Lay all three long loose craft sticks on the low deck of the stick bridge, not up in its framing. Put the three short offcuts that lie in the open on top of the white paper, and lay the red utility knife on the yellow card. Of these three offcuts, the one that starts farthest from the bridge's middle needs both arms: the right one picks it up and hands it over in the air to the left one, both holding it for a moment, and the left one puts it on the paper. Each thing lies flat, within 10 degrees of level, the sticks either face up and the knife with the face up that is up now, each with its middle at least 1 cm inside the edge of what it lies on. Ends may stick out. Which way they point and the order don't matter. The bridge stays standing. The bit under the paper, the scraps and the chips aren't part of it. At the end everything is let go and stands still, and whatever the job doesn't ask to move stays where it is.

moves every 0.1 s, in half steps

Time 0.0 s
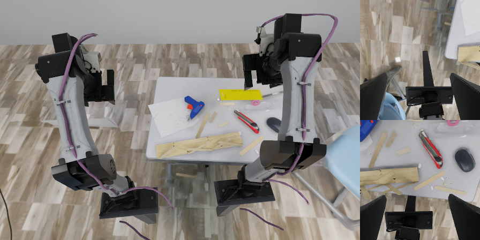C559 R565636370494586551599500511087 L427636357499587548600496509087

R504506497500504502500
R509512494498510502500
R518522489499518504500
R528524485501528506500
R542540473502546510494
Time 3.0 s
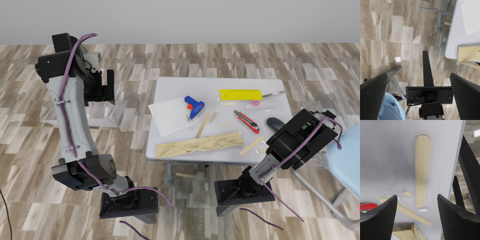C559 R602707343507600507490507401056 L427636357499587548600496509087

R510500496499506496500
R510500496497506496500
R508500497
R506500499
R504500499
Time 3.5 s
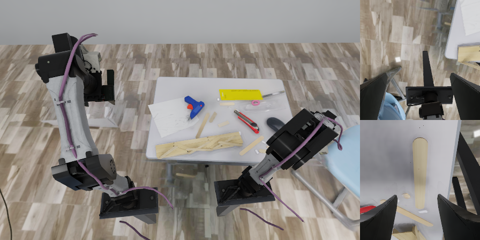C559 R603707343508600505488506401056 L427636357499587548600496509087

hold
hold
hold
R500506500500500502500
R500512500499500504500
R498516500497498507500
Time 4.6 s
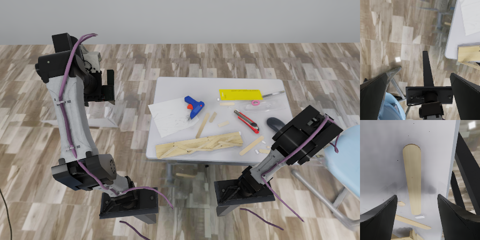C559 R602712341501600500487500401056 L427636357499587548600496509087

R508506509
R508506509499498504500
R509504509498498502500
R508508509499498504500
R500500500500500500500
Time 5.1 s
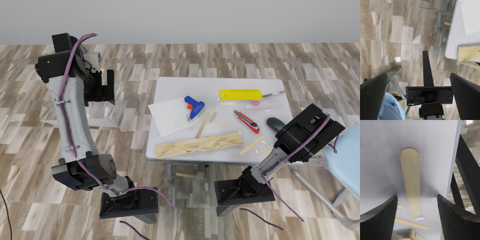C559 R601714341498600498487498401055 L427636357499587548600496509087

hold
hold
hold
R500500500500500500460
R500500500500500500460
R498500498498500500470
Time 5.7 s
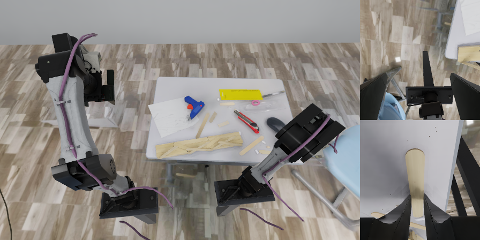C559 R601714341499600499487498401016 L427636357499587548600496509087

R498500498500500500492
R498500498500500502493
R498500498500500502493
R498500498500500500493
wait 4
R505484505505500495490
R514468510508500489490
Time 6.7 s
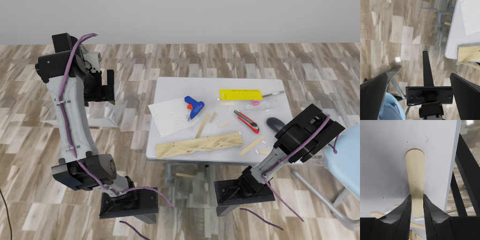C559 R601713341499600499486499401016 L427636357499587548600496509087

R510434527508490487490
R505404544506480487490
R475412581504468489490
R448430616506458487490
R407456614501458492490
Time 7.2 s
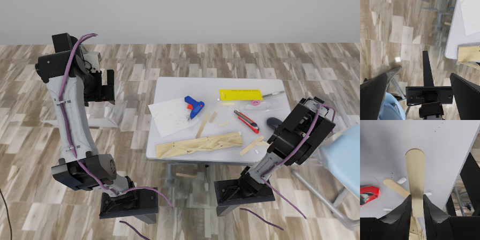C559 R593702350503600498506498400016 L427636357499587548600496509087

R389470603499464494490
R377478579499468496490
R368484558499472496490
R374490533498474498490
R381494517498476498490
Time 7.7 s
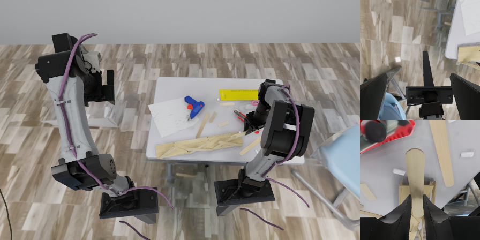C559 R565701361504600496534495406016 L427636357499587548600496509087

R407504503498482498490
R426516494498486500490
R456524491496492501490
R475526494496494501490
R488524498494496501490
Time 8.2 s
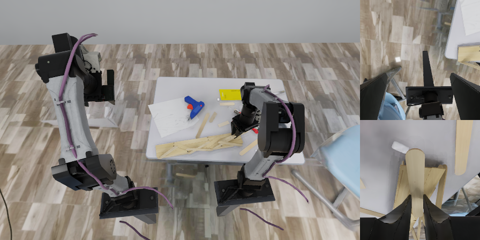C559 R555704358505600492542491410016 L427636357499587548600496509087

R489526496490498500490
R492518499492498499490
R492510503
R493504505
R493504507
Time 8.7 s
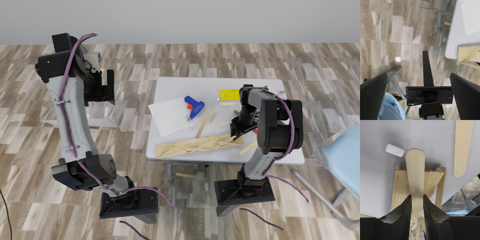C559 R554707356504599489542488410016 L427636357499587548600496509087

R493504507
R495502507
R497500509
R499498508
R499498508
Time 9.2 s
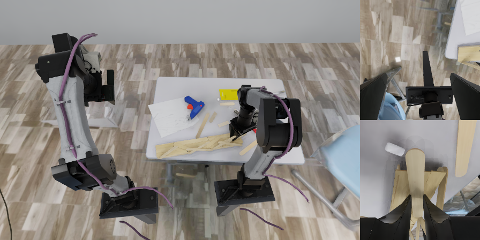C559 R553707356505599487543487411016 L427636357499587548600496509087

R501496508
R501496508
R501496508
R501496506
R501498504
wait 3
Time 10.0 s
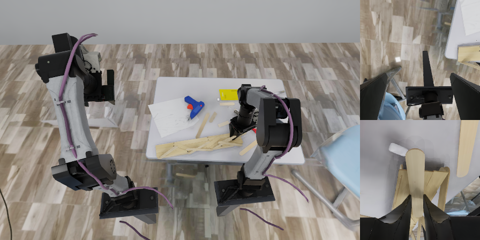C559 R554707357505599488543487410016 L427636357499587548600496509087

R500500500500500500517
R500500500500500500517
R500500500500500502513
hold
hold
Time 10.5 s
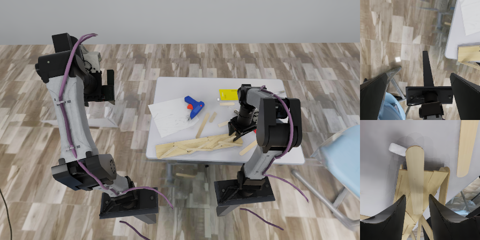C559 R554707357505599488543487410032 L427636357499587548600496509087

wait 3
R499484506508498501500
R498468512516498499500
R531452515520494499500
R561440516522488498500
R604452505522480498508
R628468491522472496508
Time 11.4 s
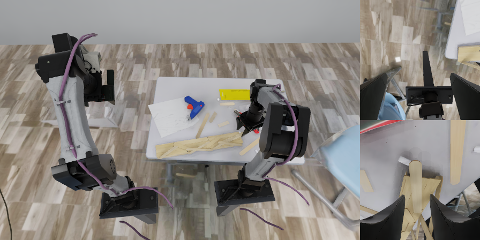C559 R565701360505600500544498410037 L427636357499588548600496509087

R618494477517466495509
R597514472517462495505
R549536462510464498500
R515550453503470504500
R489546459495478509500
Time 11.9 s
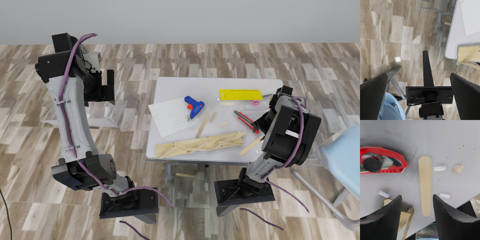C559 R582706357509599511557505418043 L427636357499588548600496509087

R482538464489486510500
R483532470487492510500
R481536471486496512500
R484528474487498510500
R484520478491498509500
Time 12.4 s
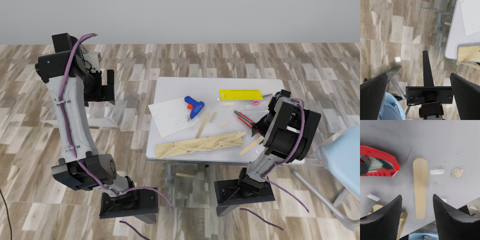C559 R582710355505600507560502420043 L427636357499588548600496509087

R487512480495498507500
R487510482497500507500
R487510482497500507500
R487510482495500507500
R490508485
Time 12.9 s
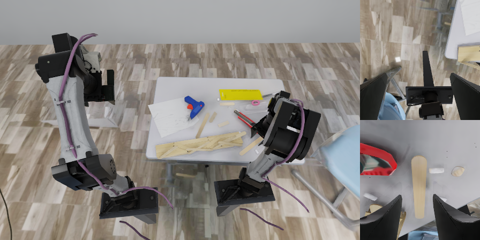C559 R581711354504600506560502420043 L427636357499588548600496509087

R494504491
R494504491
R497502494
R497500496
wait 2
R499506496
R499510494496500501500
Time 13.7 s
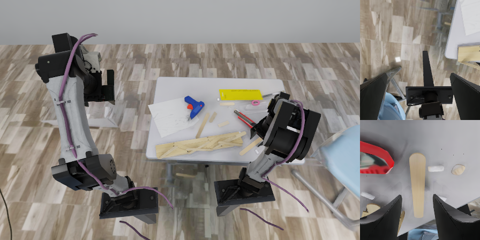C559 R580711353502600504560502420043 L427636357499588548600496509087

R496514490492500503500
R499512496494500503500
R499512496494500503500
R497512496494500503500
R497514494492500503500
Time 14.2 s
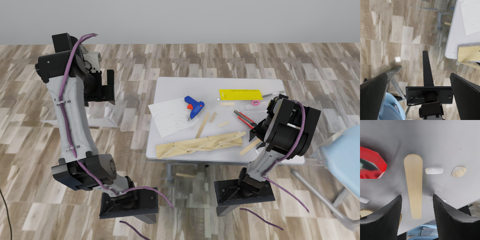C559 R579714351499600500560501420043 L427636357499588548600496509087

R499510496
R499512496
R500500500500500500500
R500500500
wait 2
R502500500500500498465
R502500500500500498465
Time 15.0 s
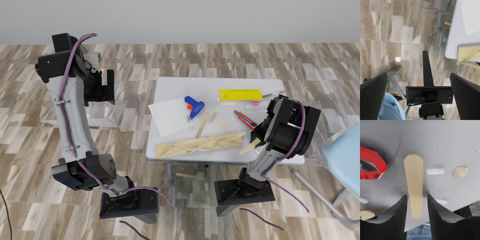C559 R579714351499600500560501420022 L427637357499588548600496509087

R502500500500500500481
R500502500500500500492
R500500502500500500492
R500500500500500500492
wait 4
R503486508508500497490
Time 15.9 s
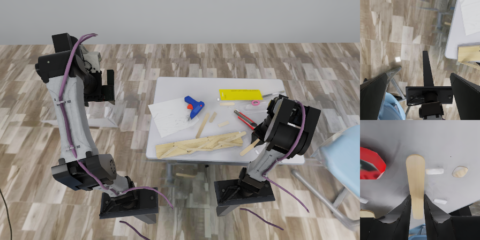C559 R579714351499600500560501420017 L427637357499588548600496509087

R509470517515500492490
R507430521517502491490
R508394525517504493490
R505358534517506493490
R508338547519508493490
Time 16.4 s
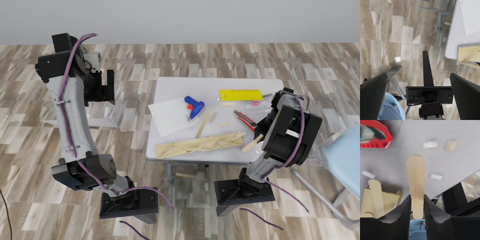C559 R578699351499600501560501420017 L427637357499588548600496509087

R475342547519512495490
R440356544518514497490
R393398538516516499490
R366432534516520499490
R348458525514522502490
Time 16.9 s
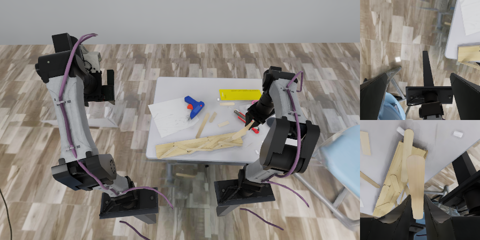C559 R561679356500600504559503419017 L427637357499588548600496509087

R345466521512526502490
R345478517511530504490
R346488515509532505490
R377534516509534507490
R406578519507534507490
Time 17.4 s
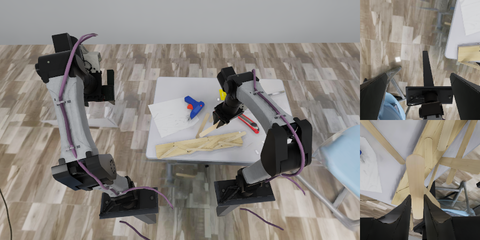C559 R530681358497599510553510416017 L427637357499588548600496509087

R452608502494530501490
R481612485483524497490
R497590482481516493490
R501570480476510492490
R499552484480506491490
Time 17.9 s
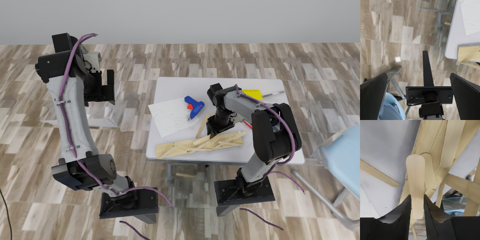C559 R527702356502600497544497410017 L427637357499588548600496509087

R498542488483504493490
R497532492489502494490
R495526495491502495490
R494514499
R494506501
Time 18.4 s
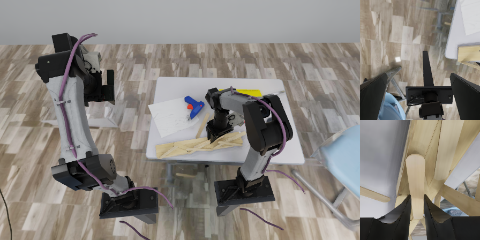C559 R528707354505599488543487411017 L427637357499588548600496509087

R492500503
R492500503
R492500503
R492500503
R494500503
hold
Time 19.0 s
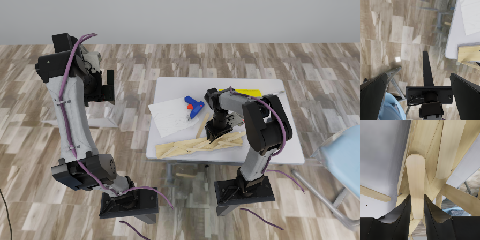C559 R527708354505599488543487410017 L427637357499588548600496509087

hold
hold
hold
R500500502500500500515
R500500502500500500515
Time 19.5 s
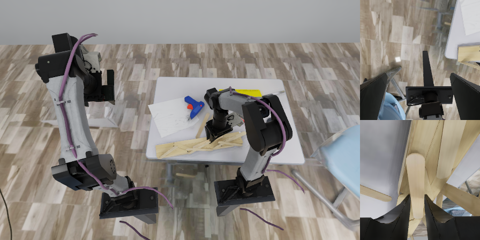C559 R527708354505599488542487410025 L427637357499588548600496509087

R500500502500498500512
hold
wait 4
R497480509509500503500
R494464515517500505500
R514448546521500507500
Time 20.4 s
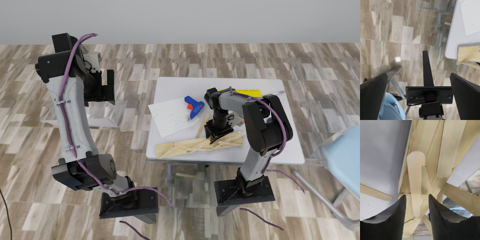C559 R527706355504599490542489410031 L427637357499588548600496509087

R534436575523502504500
R566446609523502504508
R592462621522500500508
R598494606516498499509
R591514589514494498505
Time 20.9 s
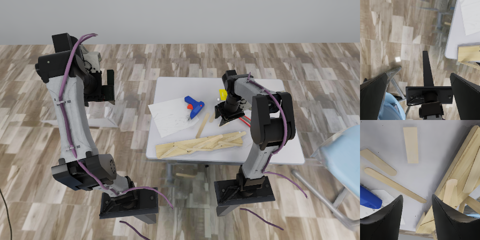C559 R540700376500600504538504407041 L427637357499588548600496509087

R564530559512494498505
R544538535512494498500
R526540508502494498500
R517546481488496498500
R512544472484498499500
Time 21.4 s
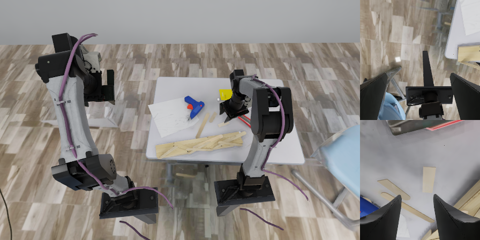C559 R546707383500600509540508409044 L427637357499588548600496509087

R512538476486500498500
R511522482490500500500
R512514486494502499500
R510508488
R510508488
R511506490
R511508490
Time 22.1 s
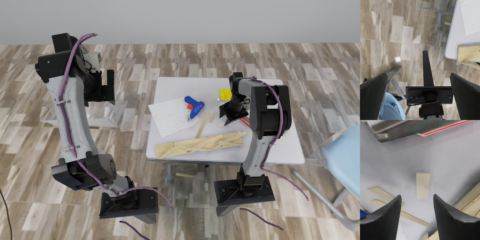C559 R546710381501600505540504409044 L427637357499588548600496509087

R509506491
R505504493
R503502495
hold
hold
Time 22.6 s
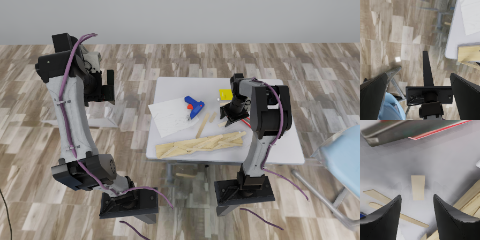C559 R547711380501600504540503408044 L427637357499588548600496509087

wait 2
R502504500498500500500
R501510496496500499500
R501514494
R499518494494500499500
R499520492492500499500
R499520492492500501500
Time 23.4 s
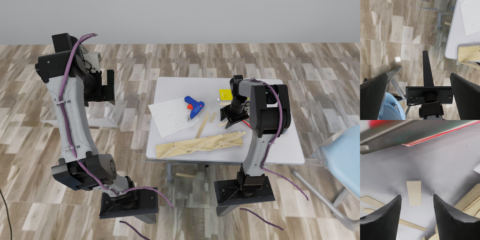C559 R548714379501600500540500408044 L427637357499588548600496509087

R497518494492500501500
R497518492492500501500
R500500500500500500500
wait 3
R500502500500500500464
R500502500500500500464
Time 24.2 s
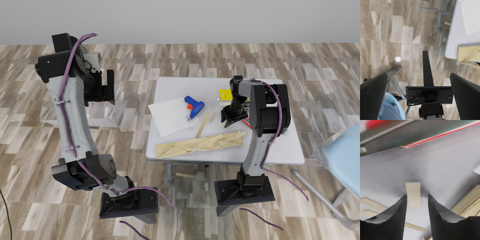C559 R548714379501600500540499408023 L427637357499588548600496509087

R500500500500500500479
R500500500500500500493
R500500500500500500493
R500500500500500500493
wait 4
R499484506506500499490
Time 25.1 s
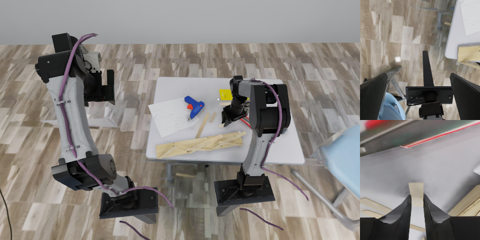C559 R548714379501600500540499408016 L427637357499588548600496509087

R500466512512500500490
R479434524512500500490
R459402533514500502490
R409400549514500502490
R364410562519502503490
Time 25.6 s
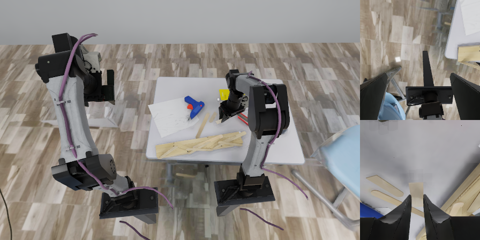C559 R540705382502600501543501410016 L427637357499588548600496509087

R336438553515504504490
R333466543507510505490
R335488535501514504490
R335492533498514502490
R349498528501514504490
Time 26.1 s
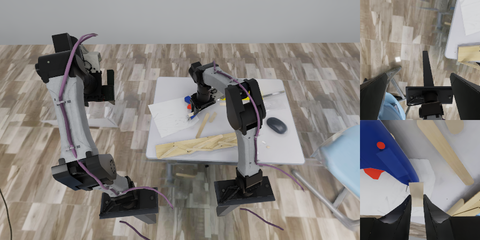C559 R507701388501600504545503411016 L427637357499588548600496509087

R364508526505514505490
R409528513503512504490
R442542505500512502490
R470540503498510500490
R484536499494508499490
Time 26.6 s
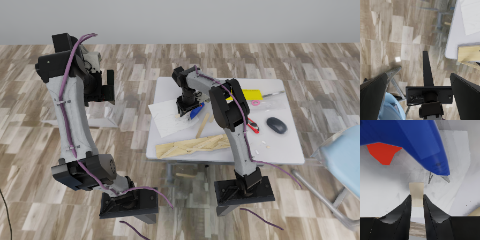C559 R494708390501600503541502409016 L427637357499588548600496509087

R489530492493504497490
R489528492493502497490
R487516494
R485506496
R486500498
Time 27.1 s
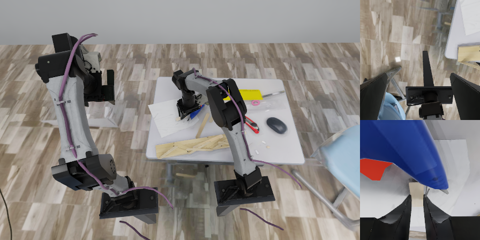C559 R495713389503600500541498409016 L427637357499588548600496509087

R486498498
R486498498
R486498498
R486498498
R488498500
R492496503
R495494505
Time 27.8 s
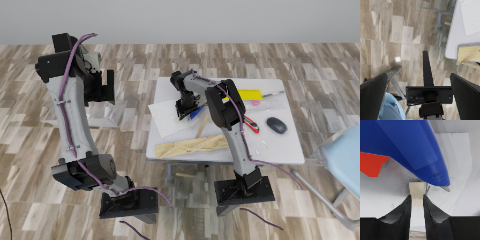C559 R493713389503600500540498408016 L427637357499588548600496509087

R497496505
R497496505
R498498500
R500500500
hold
hold
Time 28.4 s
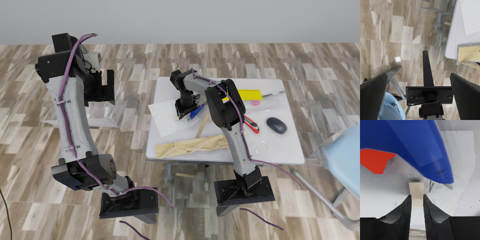C559 R493712389503600501540499408016 L427637357499588548600496509087

R502502498500500500517
R500502498500500500517
R502500498498500500513
R501502496
hold
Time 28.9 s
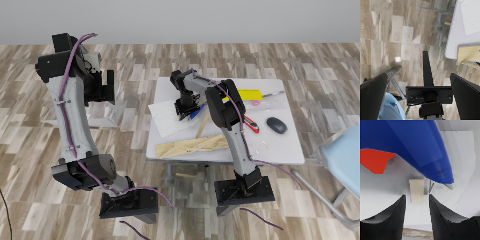C559 R493712389503600501540499408032 L427637357499588548600496509087

hold
R502502498
hold
R498484502503500504500
R497468507507500505500
R513442504509484505500
R529416503511470504500
R550408496513450504500
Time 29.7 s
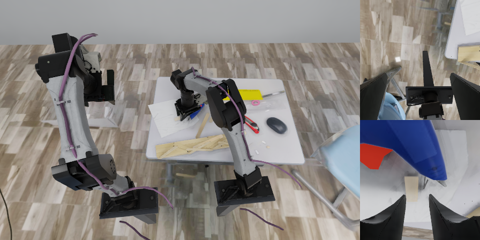C559 R494709388502600500547499412032 L427637357499588548600496509087

R573408498517440505500
R597434488517432503506
R613462474512426500506
R606490469510424498506
R594502469512424498500
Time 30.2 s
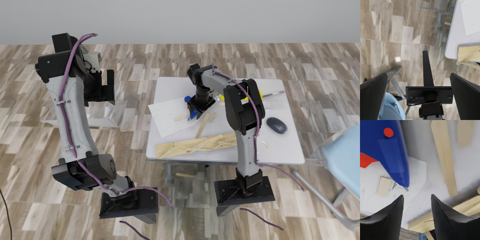C559 R513703383499600505576504435038 L427637357499588548600496509087

R567514473510434498500
R549522476508444499500
R530520483504462499500
R522516484498476498500
R515510494498488498500
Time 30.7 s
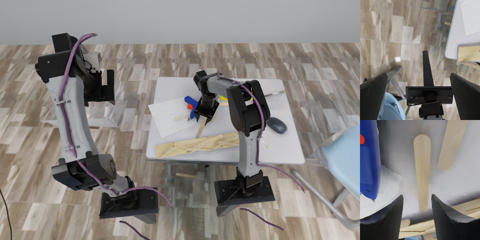C559 R521709378499600504590503458039 L427637357499588548600496509087

R514514496498492498500
R512512496
R512512496
R512508496
R510508496
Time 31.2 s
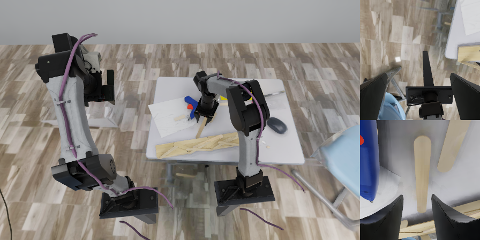C559 R521710378499600504591503459039 L427637357499588548600496509087

R510508496
R512508496
R510506496
R506502499
hold
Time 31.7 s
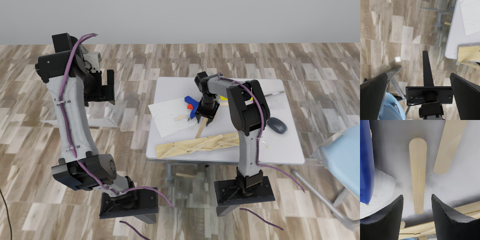C559 R522711378499600503592502460039 L427637357499588548600496509087

hold
hold
R502506498498502500500
R501512496496502499500
R503516493
R503518493493500497500
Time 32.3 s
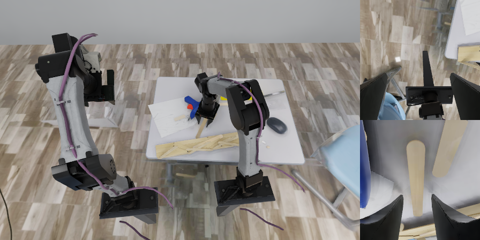C559 R523713377500600502592501460039 L427637357499588548600496509087

R501516494493500497500
R501514494494500499500
R501514496496500499500
R500500500500500500500
hold
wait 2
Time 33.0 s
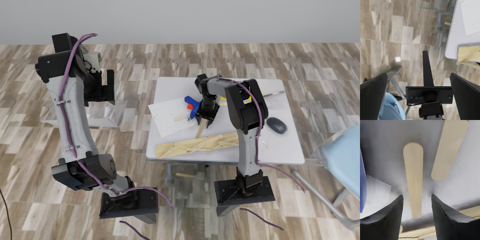C559 R523714377500600500592500460039 L427637357499588548600496509087

R500500500500500500469
R500500500500500500469
R500500500500500500483
R500500500500500500493
R500500500500500500493
R500500500500500500493
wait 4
R499484506504500501490
